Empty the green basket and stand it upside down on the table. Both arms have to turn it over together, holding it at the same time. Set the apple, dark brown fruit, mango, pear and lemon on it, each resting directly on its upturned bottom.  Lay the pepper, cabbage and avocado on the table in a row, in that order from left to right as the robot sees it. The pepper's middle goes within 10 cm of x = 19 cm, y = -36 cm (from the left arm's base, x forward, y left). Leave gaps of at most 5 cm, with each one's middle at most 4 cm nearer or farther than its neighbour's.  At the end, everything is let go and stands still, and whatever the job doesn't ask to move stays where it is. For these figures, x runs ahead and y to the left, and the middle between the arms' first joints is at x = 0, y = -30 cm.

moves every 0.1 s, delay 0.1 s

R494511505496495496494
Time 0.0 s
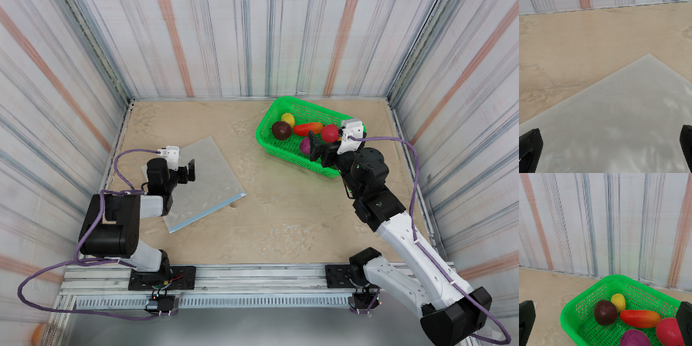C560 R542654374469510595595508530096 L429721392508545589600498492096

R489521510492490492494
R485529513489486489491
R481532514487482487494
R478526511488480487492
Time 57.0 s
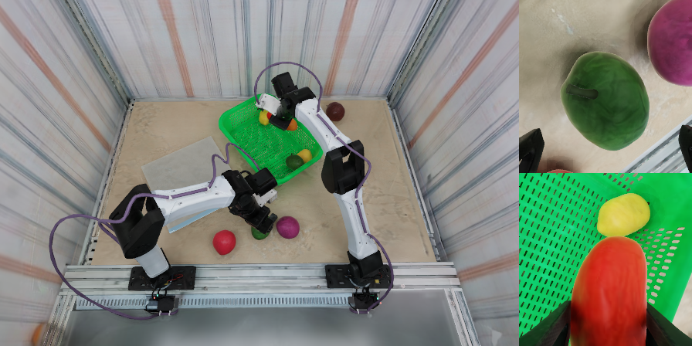C560 R516709427485589543547468582045 L499721330524597495579478444094

R519438469506505503500 L493460495502501498500
R521451471506508503500 L493466496502501498500
R525476467502510501500 L493469498502502498500
R530492461499513500500 L494466500502502497500
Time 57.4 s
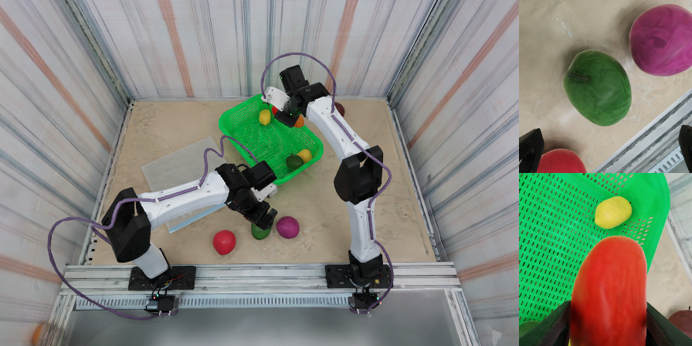C560 R520695418483587547550467580045 L498713330525597496579477443094

R531488464502514500500 L496462502504502496500
R531480467505515501500 L496460503504502495500
R531476469507515501500 L495461503504502496500
R532477469506515501500 L498468508504502496500
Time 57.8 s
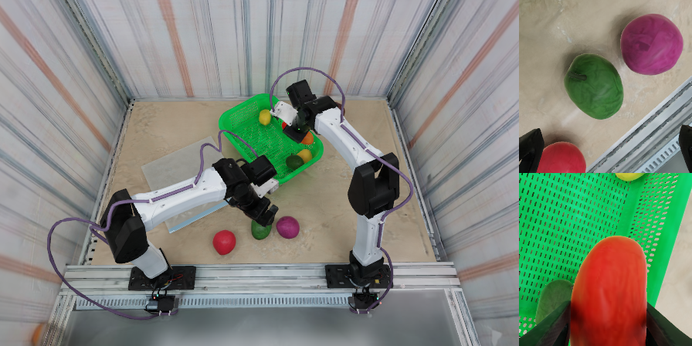C560 R529698403490590542559471575045 L499705332528596498578476442094

R533481467505516501500 L501474513504502495500
R533485467505516500500 L503480516504502495500
R534487465504516500500 L505484518504502495500
R535488465504516499500 L509487518504503495500
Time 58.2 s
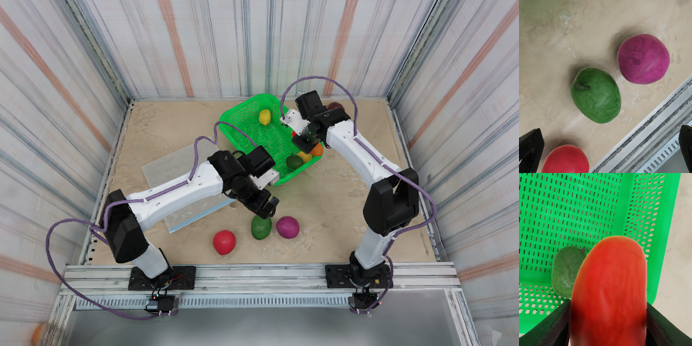C560 R536697391494590543568472568045 L501700336532595502576475441094

R535488466504516499500 L510490518503503496500
R536490464503516499500 L513492520503503495496
R537492462502516499500 L515492522504503494500
R538495459501516498500 L516492523504504493500
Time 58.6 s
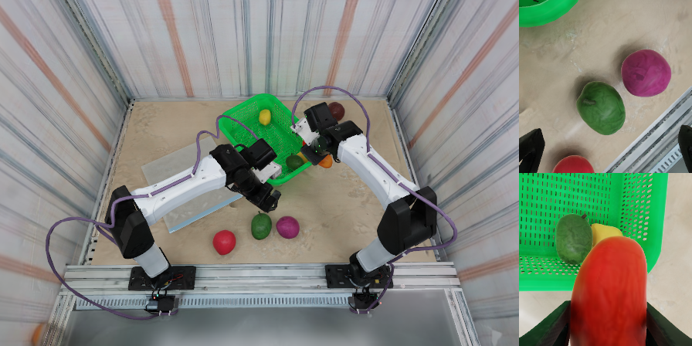C560 R543696381498590544575472560045 L503700341532595503576476439092

R540496457500516497500 L518491523505504492500
R542498456499517497500 L520490524505504491500
R543499456498517497500 L521490523505504491500
R543500456498517496500 L525490530506504489495
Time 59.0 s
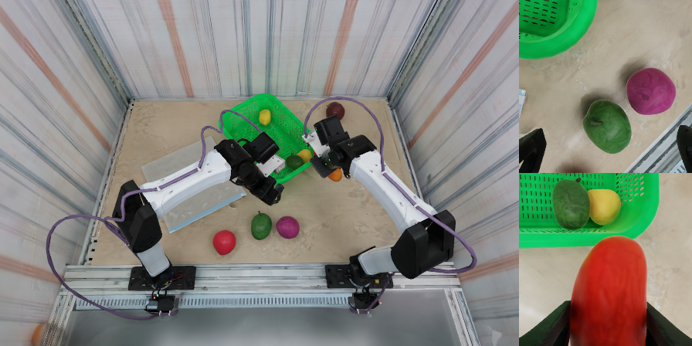C560 R550696371502590544581473552045 L506701347534594505574476438091

R542501455498516496500 L529491537506504488495
R542502454497516496500 L532491542507505487500
R534502464497513496500 L526490532506505489500
R533506465497513496500 L526489531507505489500
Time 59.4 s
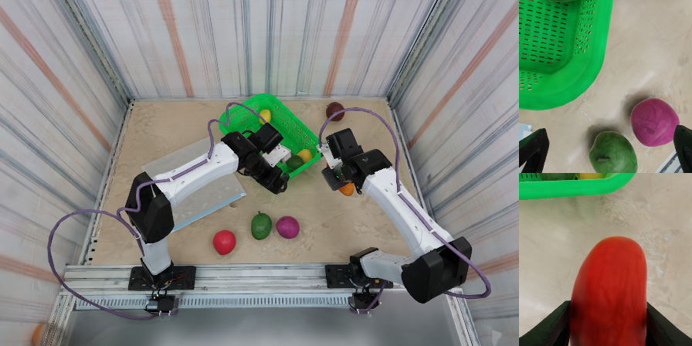C560 R559695359507591542588474541045 L513703358541591509572474436087

R534511463497514495500 L528488533507505489500
R538515457497515495500 L533488541508505487500
R532509465498513496500 L526490533507504489500
R526517474499512496500 L524490532507505489495
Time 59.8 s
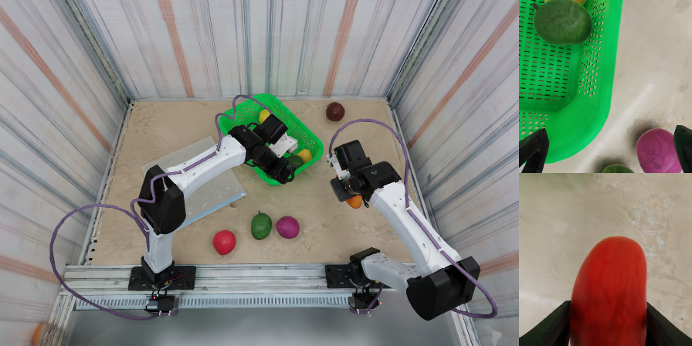C560 R565699350511592539591475533045 L519703368546588512569473433087

R522529480498511496500 L527488534507505489495
R521540481498512495500 L533486542509506487495
R517526489502510496500 L525488532507505489500
R513523498505509497500 L524490531507505490495
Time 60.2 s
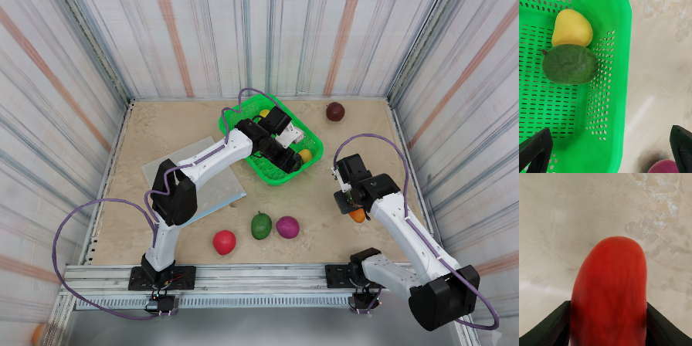C560 R569710343516594530593475528045 L526704378552584515566472430081

R510526503507508498500 L526489533507505489500
R509533502506508498500 L530487539508505488500
R509525502505507498500 L523490531506505490500
R507510505506506498500 L519490527506505491500
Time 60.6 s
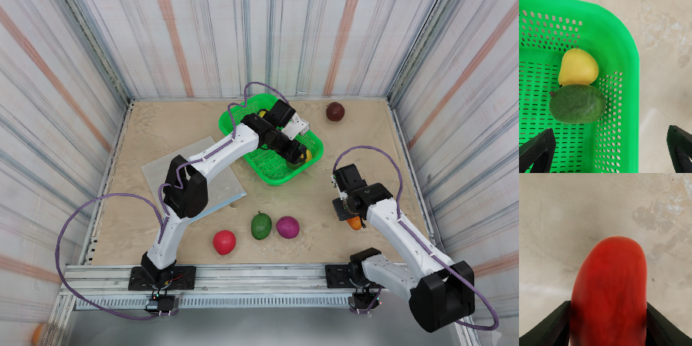C560 R570720343517594530594476524045 L533704387557580518563472428078

R507501506506505497500 L518489523506505491500
R508500502505504497500 L518488522506504491500
R510501499503504496500 L516489519505504492500
R510502498502503496500 L514490517504504492500
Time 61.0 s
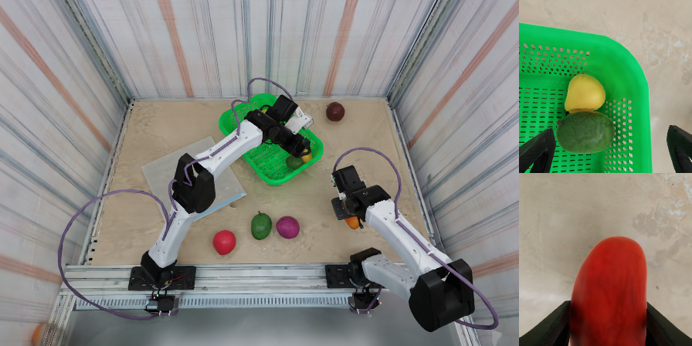C560 R569720345516593533595476521045 L536704393560578519561472426078

R510501497502503496500 L512490515504504493500
R508501498502503497500 L510490513504504494500
R505499499502502498500 L509491512503503494500
R503498500 L508492511503503494500
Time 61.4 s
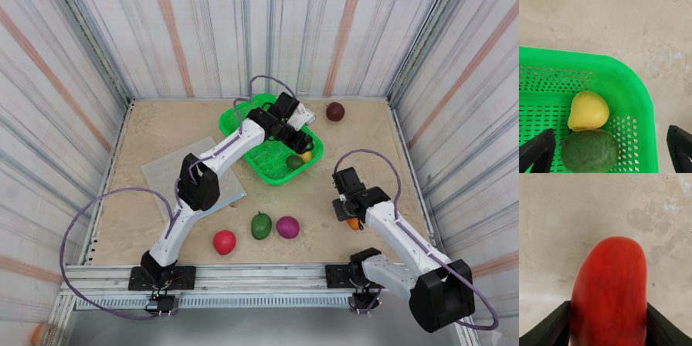C560 R571721344519592534594473519045 L539704396562575521559472425078

R502499500 L507493511502503495500
L506493509502503495500
L505492507502503496500
L502494502501503497500
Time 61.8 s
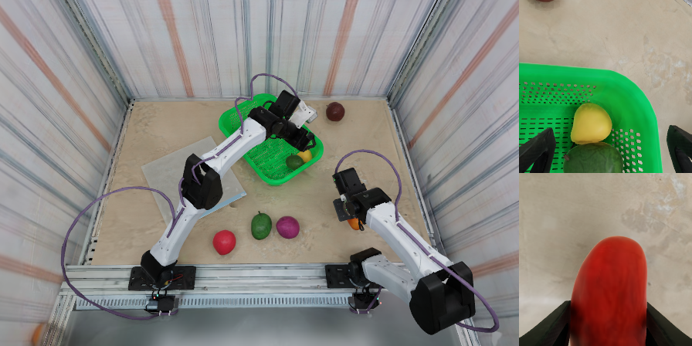C560 R572720344520592535594472518045 L541703399564574522558472424078

L502494502501503497500
L502495501501503497500
L502494501501503497500
L501495502501502497500
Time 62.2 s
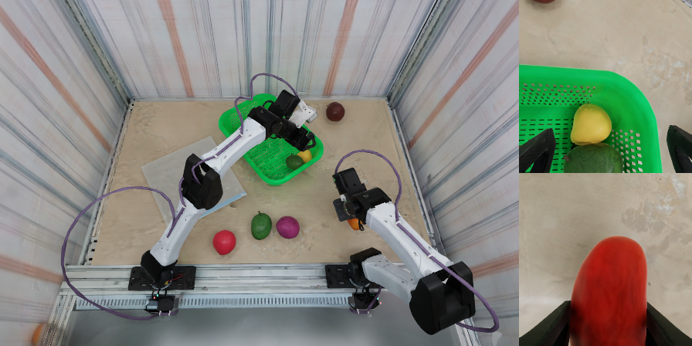C560 R572720344520592535594472518045 L541703398565573521557471423078

L501495502
L501496502
L502496502
L502497501
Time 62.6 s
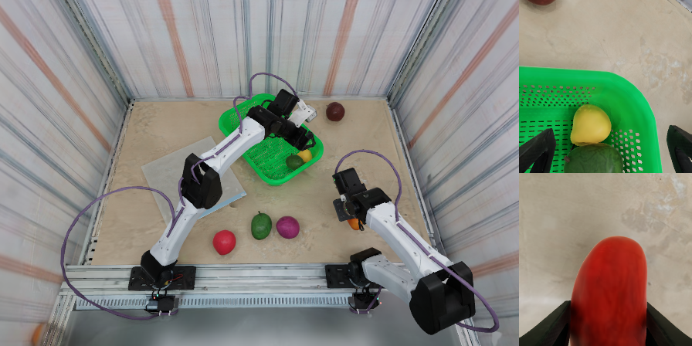C560 R572720344520592535594472518045 L541702399566572520556470423078

L501498501
hold
hold
hold
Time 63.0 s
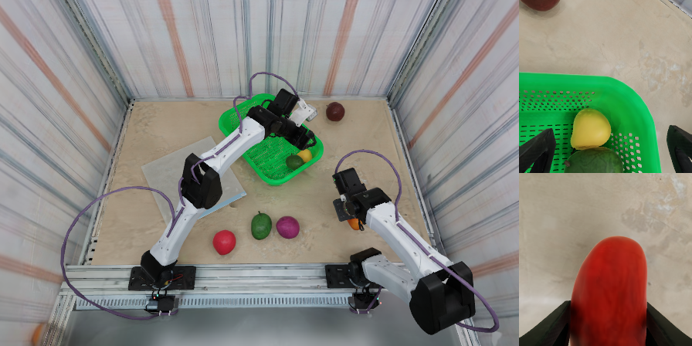C560 R572720344520592535594472518045 L541702399567571521555471422078

hold
R499507500 L500516499497500502495
R499515500 L501530500496501504495
R499517500 L502536501495501504500
R499519502 L503550501494501505500
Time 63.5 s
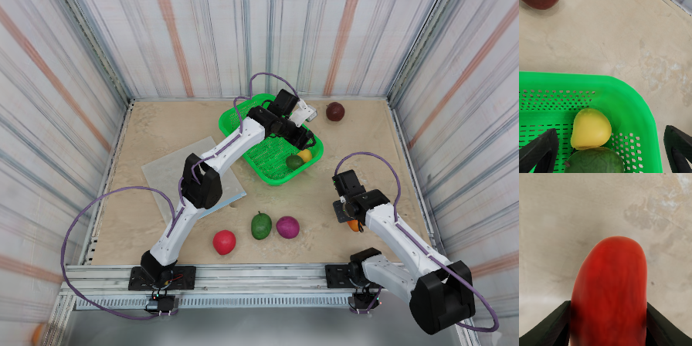C560 R572724343521592534594472518045 L541705399566572520556470422074

R498520505 L504555502493501505500
R498518505 L504545501495500504500
R497513505 L504546501495500504500
R497508506 L504545502496500503500
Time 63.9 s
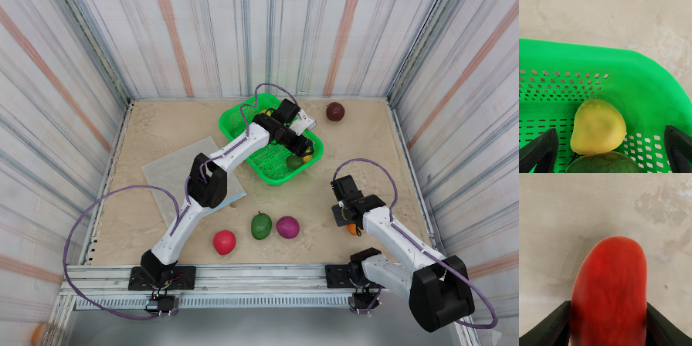C560 R572730343521592533594472518045 L542719400563576515557468424074

R498505505 L504537502497500502500
R499506503 L503533501498500502500
R499507502 L502527500
R499507501 L501521500
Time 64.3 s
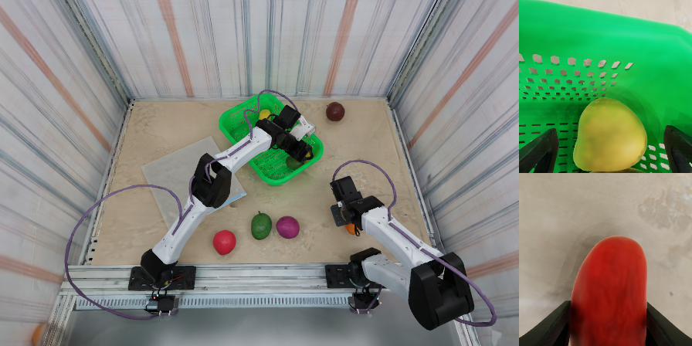C560 R572731344520591535594472518045 L543727400562577514557468424074

R499506501 L501518499
R499505501 L502516497
R499505501 L502515496
R499504501499500500522 L501515495498500502495
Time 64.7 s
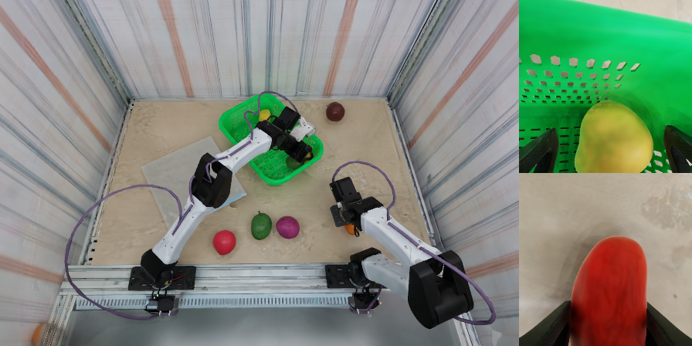C560 R572732344520591535594472518045 L543728401563577515557468424074

R500503500499500500522 L501514495497500502495
R500503500499500500513 L500514495497500502492
R500503500 L501512496498500502492
R499503500 L501512495498500502492
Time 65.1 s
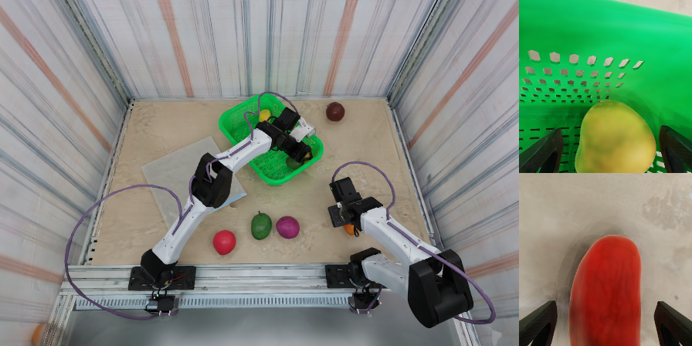C560 R572732344520591535594472518066 L543728401562577515557468424064

R499502500 L500512496498500502492
L499511498498500502492
L499509498498500502492
L499508498498499502492
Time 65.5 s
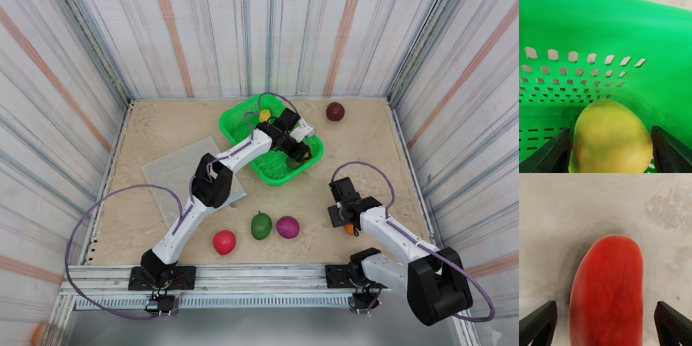C560 R572733344520592535594472518066 L543729401563576514556467424054

L498508499498499502492
L497508499499499503492
L497508499499499503492
L496507499499499503495
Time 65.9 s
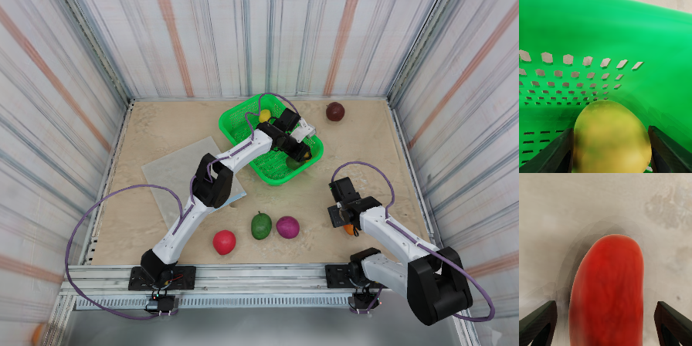C560 R572733344520592535594472518066 L544729400563576514556467424051

L496507499499499503495
R499487500 L494484498500500501506
R500474500 L493461497501500500500
R499462500500499500500 L492438497505500497500
